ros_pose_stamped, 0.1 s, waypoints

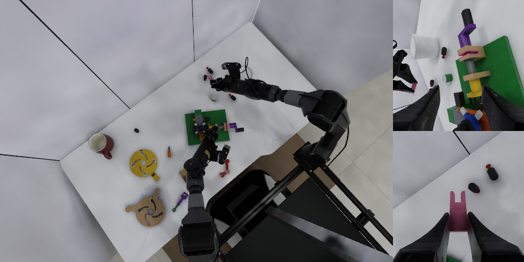R 498 -177 122, 70 18 -69, -29 -82 -50, 21. L 323 -26 116, 30 -74 -60, -39 48 -79, 52. Camera 240 140 1022, 15 -12 -98, -63 -78 0
right_pose: {position: {x: 0.4984, y: -0.1773, z: 0.1224}, orientation: {x: -0.888, y: 0.235, z: -0.346, w: 0.191}}
right_gripper: {position: 0.0210}
left_pose: {position: {x: 0.3232, y: -0.0257, z: 0.1159}, orientation: {x: -0.250, y: 0.859, z: -0.444, w: 0.047}}
left_gripper: {position: 0.0520}

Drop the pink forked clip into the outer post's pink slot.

right_pose: {position: {x: 0.4709, y: -0.1766, z: 0.1299}, orientation: {x: -0.846, y: 0.388, z: -0.274, w: 0.244}}
right_gripper: {position: 0.0105}
left_pose: {position: {x: 0.3236, y: -0.0259, z: 0.1141}, orientation: {x: -0.249, y: 0.859, z: -0.446, w: 0.041}}
